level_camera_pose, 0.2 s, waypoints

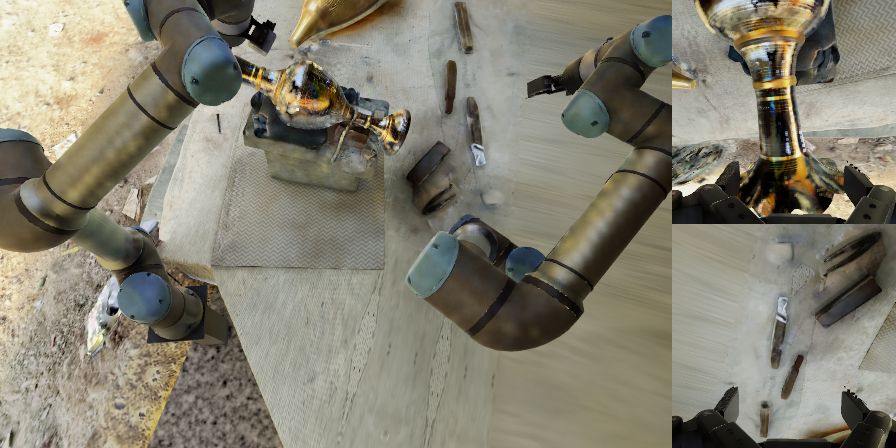R 492 702 653, -3 87 49, -100 1 -8, 88. L -250 599 683, -32 85 43, -41 29 -87, 87. Camera 1142, -1 91 41, 100 2 0
R623676413497587549400501492088 L438650421468585543459529413087

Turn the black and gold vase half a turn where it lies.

L439652422468585542462530412087
